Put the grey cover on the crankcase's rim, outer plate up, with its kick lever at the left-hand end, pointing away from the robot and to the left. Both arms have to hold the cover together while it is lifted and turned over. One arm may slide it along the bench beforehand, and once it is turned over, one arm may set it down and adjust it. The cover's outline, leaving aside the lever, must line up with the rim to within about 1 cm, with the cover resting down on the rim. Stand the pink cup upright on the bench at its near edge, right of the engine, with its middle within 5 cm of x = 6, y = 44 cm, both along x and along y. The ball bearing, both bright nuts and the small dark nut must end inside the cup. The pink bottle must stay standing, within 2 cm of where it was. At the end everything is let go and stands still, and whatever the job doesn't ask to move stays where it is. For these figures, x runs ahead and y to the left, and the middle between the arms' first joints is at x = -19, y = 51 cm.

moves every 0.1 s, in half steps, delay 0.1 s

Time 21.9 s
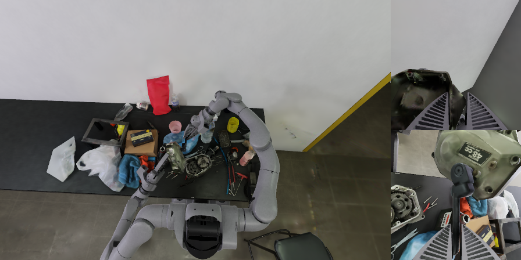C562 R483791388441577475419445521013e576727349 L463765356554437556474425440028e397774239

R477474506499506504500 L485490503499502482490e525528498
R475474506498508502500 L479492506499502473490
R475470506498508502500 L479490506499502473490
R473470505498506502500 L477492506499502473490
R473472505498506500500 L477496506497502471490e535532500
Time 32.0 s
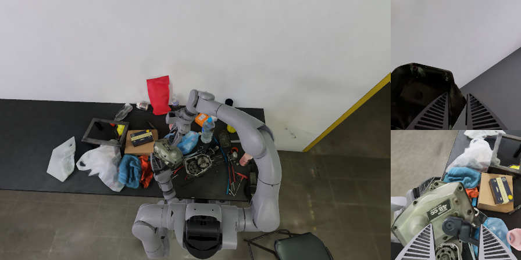C562 R464768376459590486483507598077e562676334 L441775362477425562417482447029e442800244

R492508497
R492506497
R492506497
R492506499
R492506499500500502500
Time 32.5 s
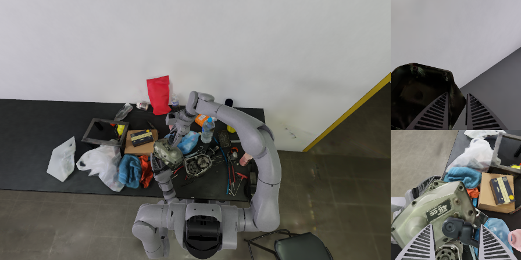C562 R464770376458590486483507598077e562677334 L441775362477425562417482447029e442800244

R492506499
R492504497
R492504497
R494504497
R494506497502500502500
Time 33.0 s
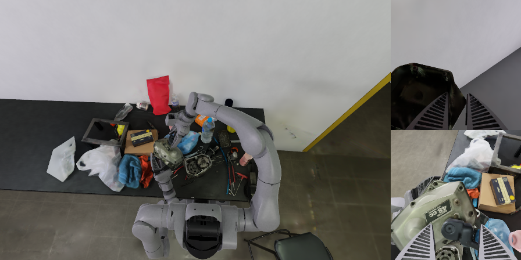C562 R463771375458590486483507598077e562677335 L441775362477425562417482447029e442800244

R492506499
R494502499
R494502499
R492504499
R492504499
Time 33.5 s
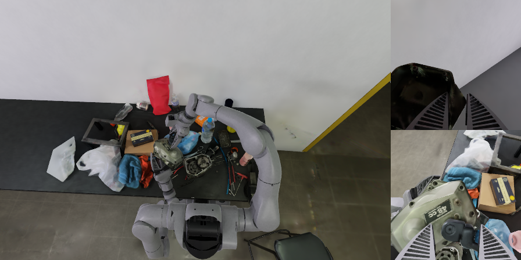C562 R463772375458590487483507598077e562677335 L441775362477425562417482447029e442800244

R494502499
R494500499500500502460
R494500499500500502460
R495500495498500502460
R497500495498500502460
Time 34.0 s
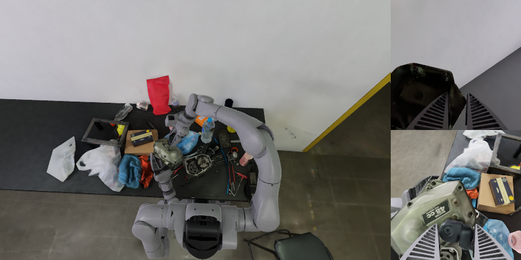C562 R462773376457589487483506598059e562678335 L441775362477425562417483447029e442800244

R497500495498500502460
R497500495
R497500495
R497498495
R497498495
R497500495
R497500495
R497498495
R497498495
R497500495 L500500500500500500522
R497500495 L500500500500500500522
R497498495 L500500500500500500520
R498496500
